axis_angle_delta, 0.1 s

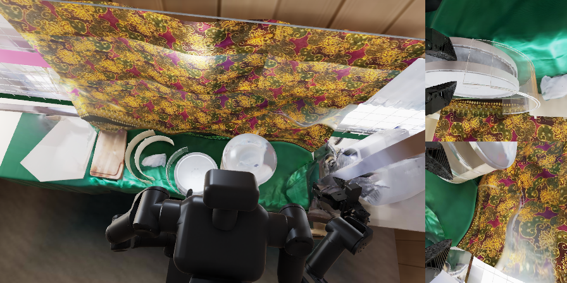R 261 -446 360, 75 30 -59, 35 -94 -4, 95. L 169 163 53, 87 -10 -48, 48 -5 88, 36. Camera -32 41 1500, 34 2 -94, 12 -99 2

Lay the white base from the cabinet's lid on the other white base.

right gripper: 9.5
left position: -1.3 0.0 -0.6; rotation: -0.42 0.90 -0.10 0.3; gripper: 3.6
